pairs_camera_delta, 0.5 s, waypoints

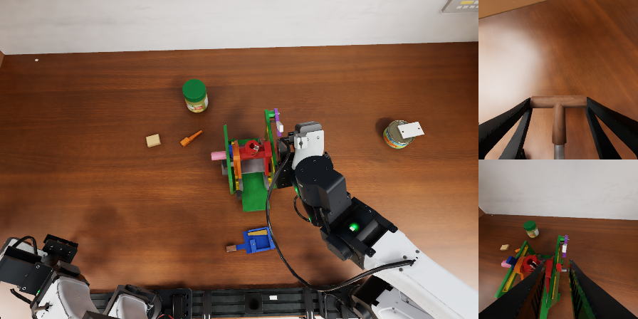R 101 -33 627, -24 -66 72, 97 -18 16, 33. L -458 236 699, -60 5 80, 36 -88 33, 71. Camera 785, -1 -36 -93

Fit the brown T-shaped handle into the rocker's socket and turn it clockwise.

R: position x=-15 y=+6 z=-20 rotation rx=-7.3 ry=-14.8 rz=-6.1 grip=+1 | L: position x=+14 y=-45 z=-75 rotation rx=+5.2 ry=+2.5 rz=+4.0 grip=-41
